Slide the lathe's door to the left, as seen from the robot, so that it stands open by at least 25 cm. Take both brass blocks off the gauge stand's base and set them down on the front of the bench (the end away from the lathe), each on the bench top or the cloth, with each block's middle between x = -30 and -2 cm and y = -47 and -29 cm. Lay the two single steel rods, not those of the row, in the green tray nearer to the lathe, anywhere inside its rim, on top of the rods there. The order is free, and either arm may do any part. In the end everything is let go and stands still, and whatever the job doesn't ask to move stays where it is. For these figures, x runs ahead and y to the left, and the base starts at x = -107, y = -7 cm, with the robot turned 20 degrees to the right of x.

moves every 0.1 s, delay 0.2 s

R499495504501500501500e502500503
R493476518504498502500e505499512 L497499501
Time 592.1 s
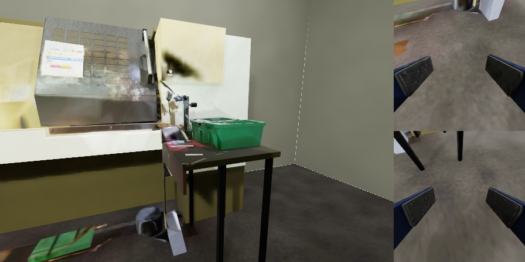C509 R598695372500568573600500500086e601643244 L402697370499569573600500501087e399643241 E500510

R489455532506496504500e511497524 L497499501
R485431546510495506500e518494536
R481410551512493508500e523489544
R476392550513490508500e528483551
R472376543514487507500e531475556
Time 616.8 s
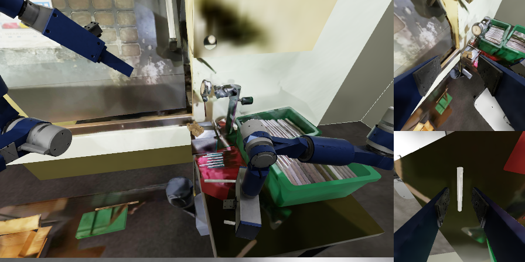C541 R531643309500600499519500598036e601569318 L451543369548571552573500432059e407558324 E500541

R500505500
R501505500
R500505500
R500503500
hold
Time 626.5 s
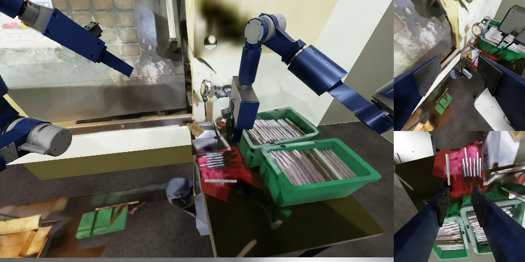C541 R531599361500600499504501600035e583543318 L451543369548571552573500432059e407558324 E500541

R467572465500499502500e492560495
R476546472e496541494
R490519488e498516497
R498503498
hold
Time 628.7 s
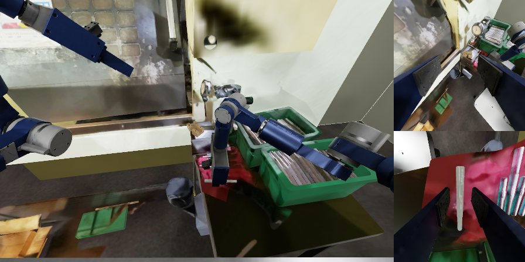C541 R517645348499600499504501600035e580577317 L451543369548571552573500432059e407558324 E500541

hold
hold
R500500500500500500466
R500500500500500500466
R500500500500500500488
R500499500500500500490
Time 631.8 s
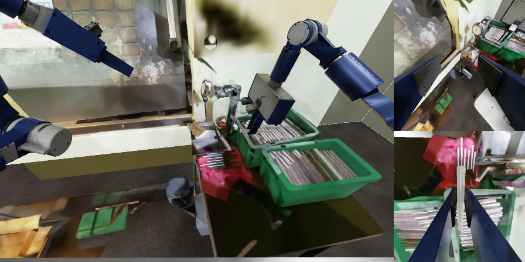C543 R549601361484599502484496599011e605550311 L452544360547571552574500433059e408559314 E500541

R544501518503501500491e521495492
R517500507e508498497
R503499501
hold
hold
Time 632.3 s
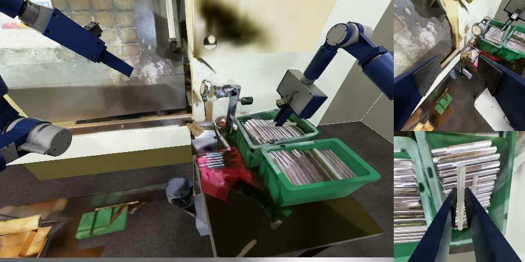C541 R577603382485598509488489599011e618547314 L451543369548571552573500432059e407558324 E500541

hold
R499508500
R499514500
R500514500
R501512500
R500509500
R500507500
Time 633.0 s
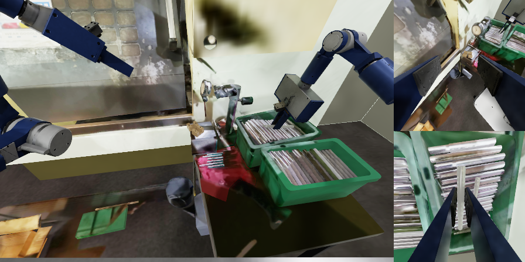C541 R576608382484598509487489598011e618549314 L451543369548571552573500432059e407558324 E500541

R500506500
R500505500
R499505500
R500505500
R500504500
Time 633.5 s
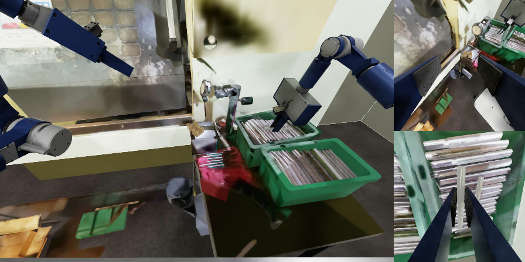C541 R576610382484598510487488598011e619551314 L451543369548571552573500432059e407558324 E500541

R500502500
hold
hold
hold
R500476501500500500540
R500453501500500500540
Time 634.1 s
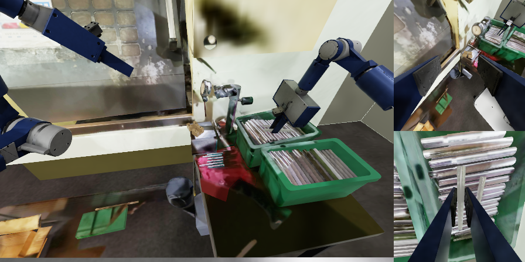C541 R576612382484598510487488598011e619551313 L451543369548571552573500432059e407558324 E500541

R499466501501500500534
R499490500500500500511
hold
hold
hold
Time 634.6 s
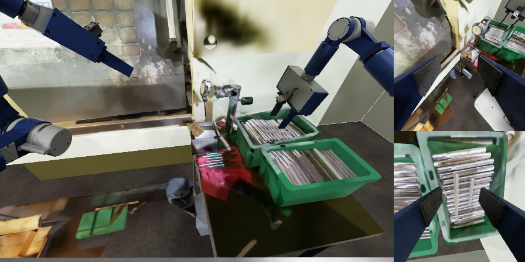C541 R576600383484598510488488599061e617545314 L451543369548571552573500432059e407558324 E500541

hold
R500500500e502501500
R496500499501502501500e502502500
R492499499501504501500e503503500
R488499498501505502500e501505500
R485498496501507502500e502506500
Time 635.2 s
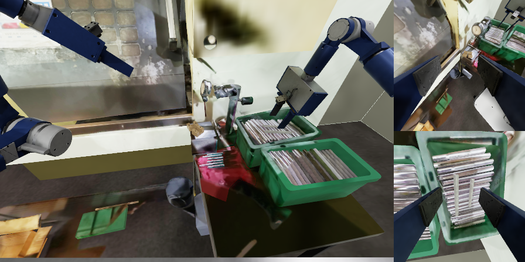C541 R575600382484598510489488599061e617546314 L451543369548571552573500432059e407558324 E500541

R482498495501508503500e502507500
R479497494502509504500e503509500
R477496493502510504500e503510500
R476496491502511505500e503510500
R475495489502512506500e504511500
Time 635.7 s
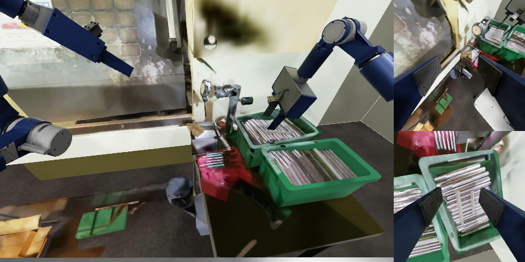C541 R565599380481597515505485599061e618549314 L451543369548571552573500432059e407558324 E500541

R475494487502512506500e504511499
R475493486502513507500e503511499
R476493485502513508500e504512499
R477493483501512509500e504512499
R478493482501512509500e504512499
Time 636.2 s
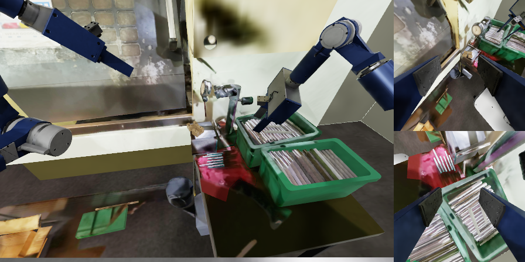C541 R552596374474594524530484594061e620555314 L451543369548571552573500432059e407558324 E500541

R479493481501512509500e503511499
R480492481501511509500e503511498
R483493481500511509500e503510498
R485494481500510509500e503509498
R487494483500509509500e503509498
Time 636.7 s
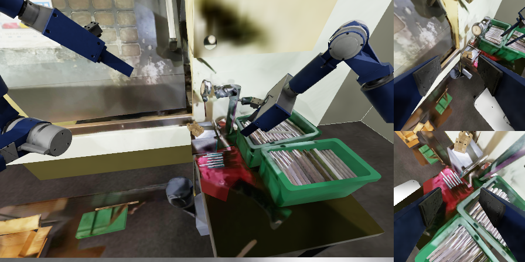C541 R541592364466588533553490584061e621561313 L451543369548571552573500432059e407558324 E500541

R489495484499508508500e502507498
R491496486499506506500e502506499
R493497489500505505500e501505499
R496497492500504504500e501504499
R498498496e501502499
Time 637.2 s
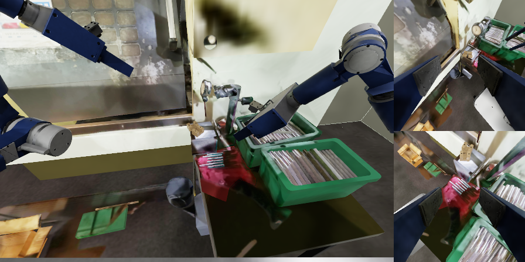C541 R534589356459583538566498575061e623565312 L451543369548571552573500432059e407558324 E500541

Re500500500
hold
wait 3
R497502503500501501500e500501500
R490507513501503503500e497504500
R482513524503506505500e494508501
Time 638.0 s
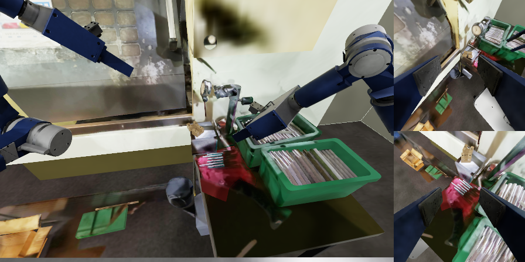C541 R533589354458582539568500573061e623566312 L451543369548571552573500432059e407558324 E500541

R475519533504508507500e491511502
R471524538506509508500e489514502
R470527540507508508500e487515502
R469529538508506507500e487515501
R470528533509504506500e487515501
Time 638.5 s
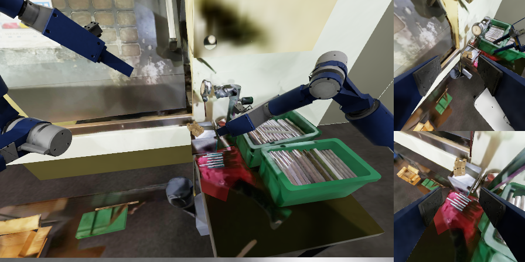C541 R523598371455573551577503564061e619571312 L451543369548571552573500432059e407558324 E500541

R473526525510502505500e488514500
R476523518509501504500e490512500
R481517511507499503500e492509500
R488509505504499502500e495505500
R496504502e498502500
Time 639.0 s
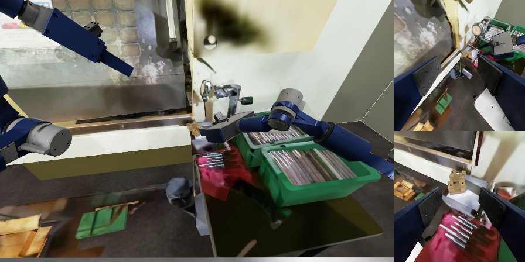C541 R509611385452559564580501560061e614578313 L451543369548571552573500432059e407558324 E500541

hold
hold
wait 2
R494505505500499499507
R489510509500498499507
R491507505
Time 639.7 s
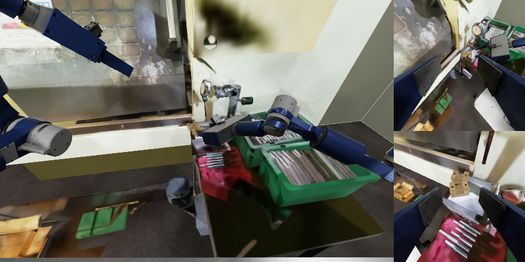C541 R507613386451557565580501560061e613579313 L451543369548571552573500432059e407558324 E500541

R494506505
R494507508
R494507508
R494505506
R495504505
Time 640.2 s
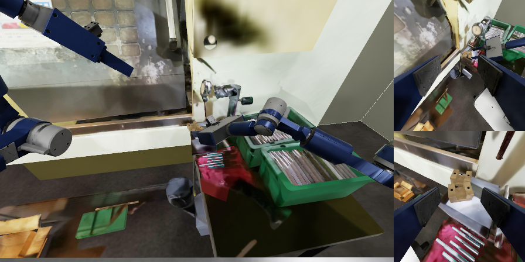C541 R503617391450558565579500561067e608581314 L451543369548571552573500432059e407558324 E500541

R497504504
R498503503
R497503503
R497503503
R497503503
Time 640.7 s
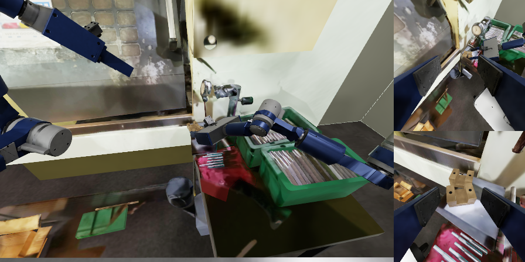C541 R501620393450558565579500561067e605582314 L451543369548571552573500432059e407558324 E500541

R498501502
hold
hold
hold
hold
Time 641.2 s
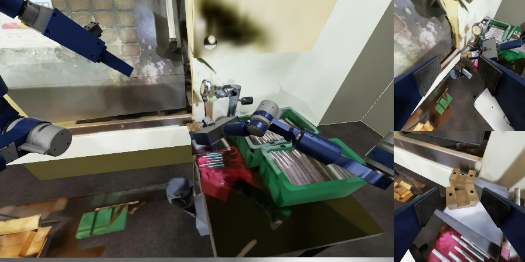C541 R500621394450558564579500561067e604582314 L451543369548571552573500432059e407558324 E500541

R500500500500500500460
R500500500500500500460
R500500500500500500460
R500500500500500500460
R500500500500500500460
R500500500500500500460
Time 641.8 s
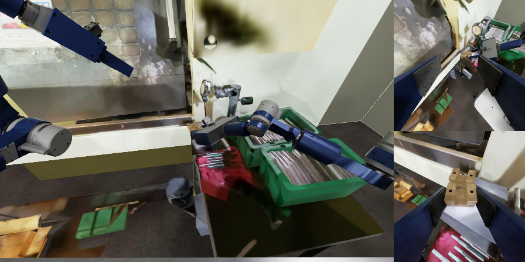C541 R500621394450558564579500561046e604582314 L451543369548571552573500432059e407558324 E500541

R501494501
R501488501
R509486489
R517485479
R520487477
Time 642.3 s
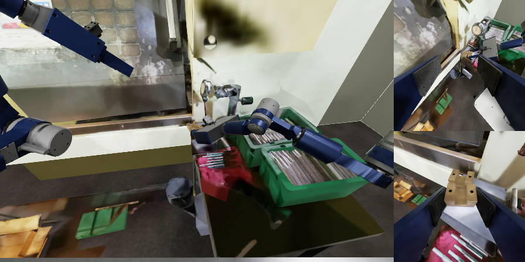C543 R501619384449558563578500562046e607581307 L452544360547571552574500433059e408559314 E500541

R514491485
R511492488
R510492488
R510493489
R508494491
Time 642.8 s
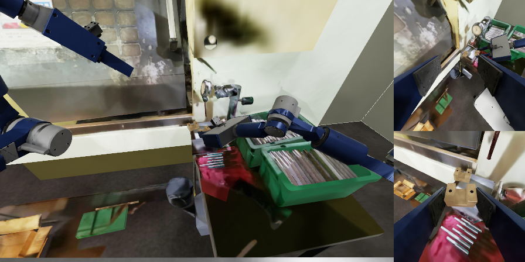C543 R508613375449558563578500563046e616579305 L452544360547571552574500433059e408559314 E500541

R506495492
R505496494
R504496495
R504497496
R503497497
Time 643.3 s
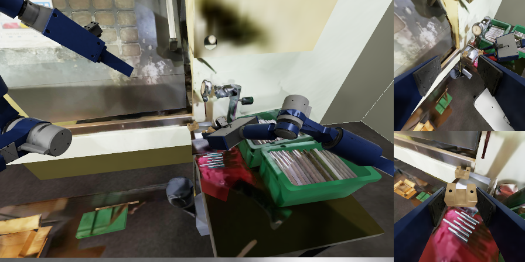C543 R512611370449558563578500563046e620577304 L452544360547571552574500433059e408559314 E500541

R503497497
R503498496
R503498497
R501499499
hold
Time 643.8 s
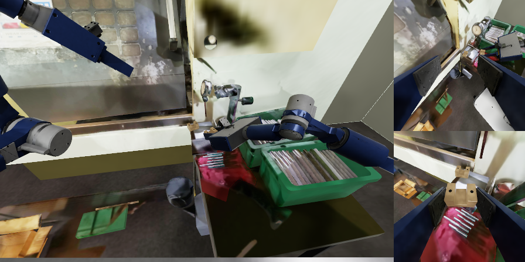C543 R513610368449558563578500563046e622577303 L452544360547571552574500433059e408559314 E500541

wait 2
R500503498e500504499
R499515491500500498490e497514497
R499529481500501497490e494527494
R499538472500501496490e492538489
R499540466500502496490e489547483
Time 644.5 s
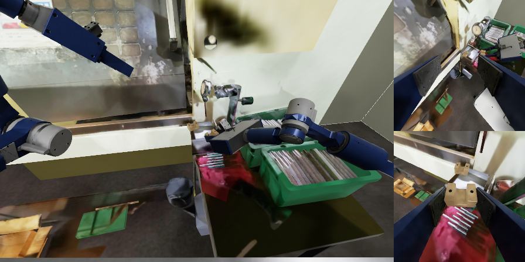C543 R514614366451559564579498562046e621581302 L452544360547571552574500433059e408559314 E500541

R500537464501504498490e487552477
R503531462501506500490e487553470
R507524463501508501490e487551465
R510516466500510503490e487546463
R514510470499512504490e488539462
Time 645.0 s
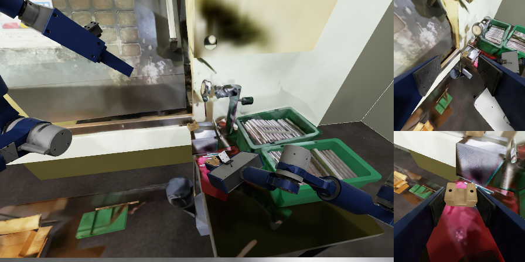C543 R515632348459560568583494556046e616605291 L452544360547571552574500433059e408559314 E500541

R515506476499511504490e490531465
R513503483500509504490e493522472
R509501489500506502490e496512483
R504500495e498505494
hold
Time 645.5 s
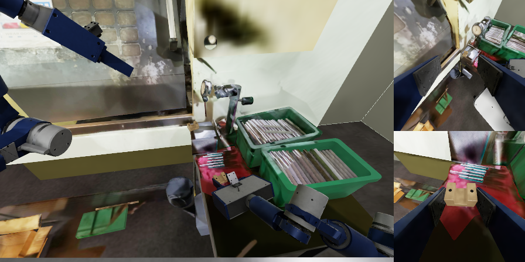C543 R522637335468558575592499540046e611622274 L452544360547571552574500433059e408559314 E500541

hold
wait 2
R500507501
R500512501
R500511500
R500509500
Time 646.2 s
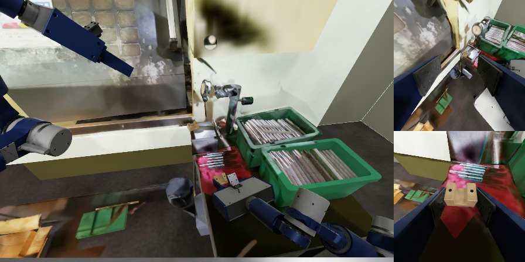C543 R522637335468558575592500539046e610623273 L452544360547571552574500433059e408559314 E500541

R500508500
R500506500
R500505500
R500505500
R500505500
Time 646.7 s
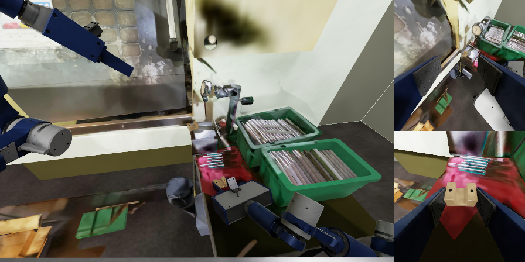C543 R522642335469558575592500539046e612624270 L452544360547571552574500433059e408559314 E500541

R499505500
R499503500
hold
hold
hold
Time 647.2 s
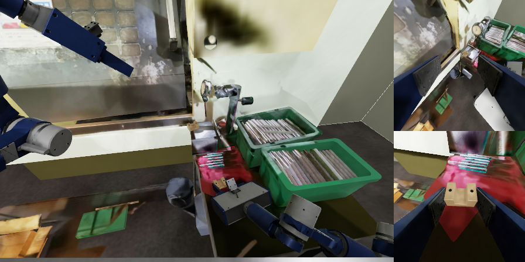C543 R522644335468558575592500539046e612624270 L452544360547571552574500433059e408559314 E500541

R501487497500500500523
R503473495500500500523
R503467495500500500516
R502468495
R501481497
R500495499
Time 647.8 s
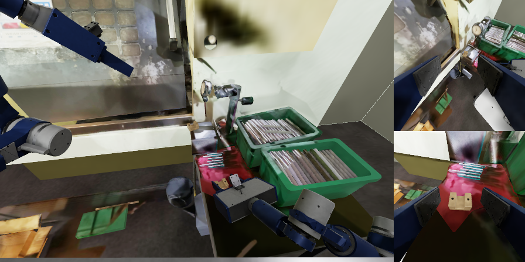C543 R523636333469558575592499538068e611623273 L452544360547571552574500433059e408559314 E500541

hold
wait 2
R495497507501500501500e496500501
R484488527504502503500e482503502
R474478550507504504500e464505502
R467471566509505504500e449504502
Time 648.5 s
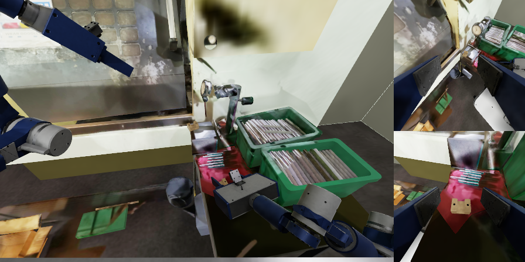C543 R521629336469556577592500538068e606622275 L452544360547571552574500433059e408559314 E500541

R466470573508506504500e440501502
R469474571506506503500e436496500
R473482562504505502500e439492497
R475491550502503501500e446489496
R479497534e458489496
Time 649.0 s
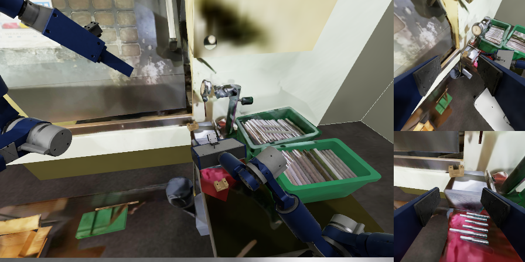C543 R506617371474544586596500529068e580623276 L452544360547571552574500433059e408559314 E500541

R487500518e474492497
R495500507e490496499
hold
hold
hold
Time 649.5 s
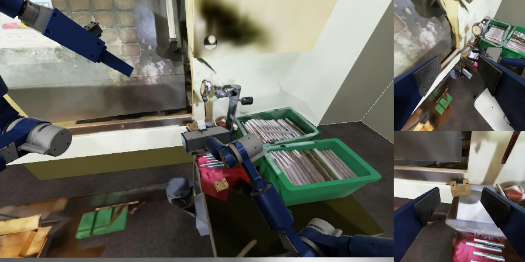C543 R499616383475543587596501528068e564619275 L452544360547571552574500433059e408559314 E500541

hold
R497502508
R494504515500499499500
R496501510
R497502509
R497505511
R497505511
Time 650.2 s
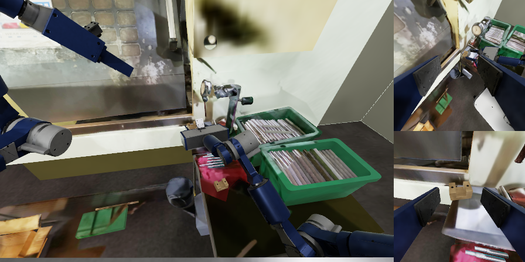C543 R498617388475543587596499528068e564618277 L452544360547571552574500433059e408559314 E500541

R498503509
R498502507
R498502505
R498502504
R499502504
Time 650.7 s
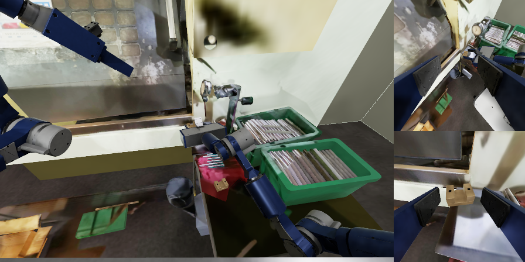C543 R497619392475543587596499529068e563616279 L452544360547571552574500433059e408559314 E500541

R499502505
R499502505
R499501503
hold
hold
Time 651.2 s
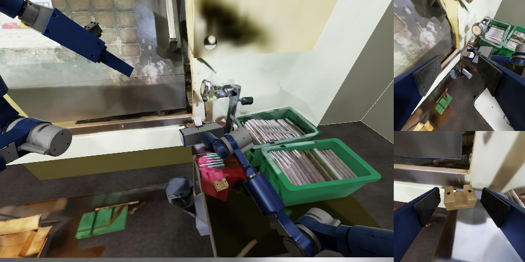C543 R496621394475543587596499529068e563615280 L452544360547571552574500433059e408559314 E500541

hold
hold
R500500500500500500460
R500500500500500500460
R500500500500500500460
R500500500500500500460
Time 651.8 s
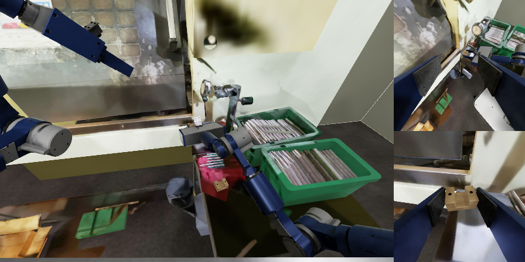C543 R496621395474543587596499529048e562615280 L452544360547571552574500433059e408559314 E500541

R500500500499500500460
R500500500500500500460
R500499500500500500460
R500494500
R500487500
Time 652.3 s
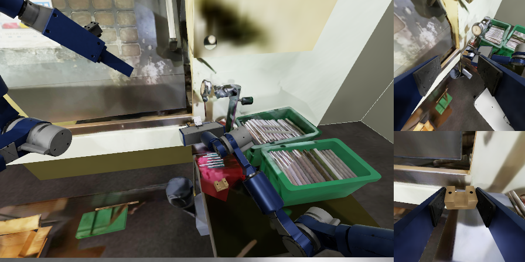C543 R496620395474543586596499529045e562615280 L452544360547571552574500433059e408559314 E500541

R503489488
R506492480
R506497479
R504499489
R503498491
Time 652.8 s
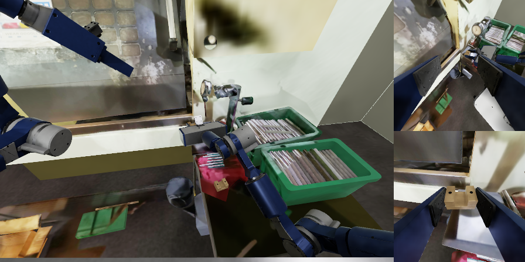C543 R497617389474544586596500528045e563616279 L452544360547571552574500433059e408559314 E500541

R503497489
R503498490
R502498492
R502498493
R502499495
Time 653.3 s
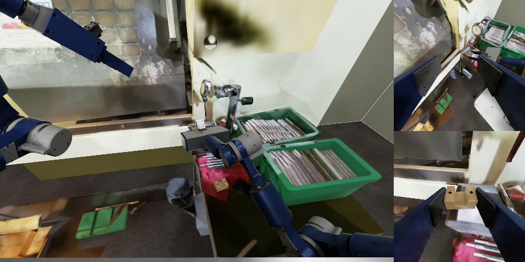C543 R498616384474544586596500528045e564619276 L452544360547571552574500433059e408559314 E500541

R501499495
R501498495
R502498495
R502499496
hold
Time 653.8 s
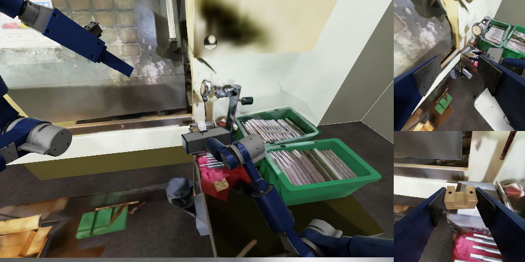C543 R499616381474544586596500528045e565620274 L452544360547571552574500433059e408559314 E500541

hold
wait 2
R501498499501500500490e504501500
R505494496504500500490e515504502
R509490490508498499490e530507504
R512490482510496498490e544508506
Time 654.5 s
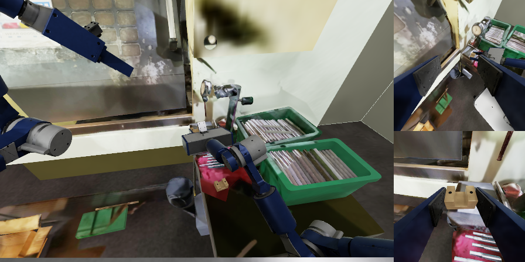C543 R500615379474543587596500529045e568621274 L452544360547571552574500433059e408559314 E500541

R514494472511494499490e556506507
R515500461510492498490e566503506
R516509450507489498490e571496504
R518518441503488498490e575489502
R524528435499487498490e575482498
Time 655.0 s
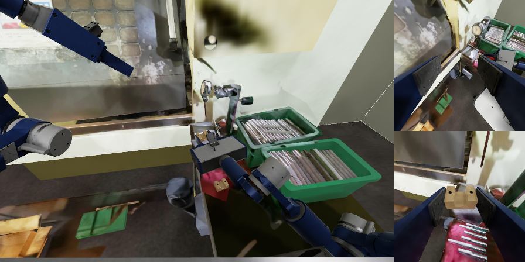C543 R506612365465528590592493538045e593623276 L452544360547571552574500433059e408559314 E500541

R529531432495488498490e572477494
R533532433492490498490e564473492
R533528438490492498490e555471491
R532522447490494498490e545473490
R526515460491496499490e533478491
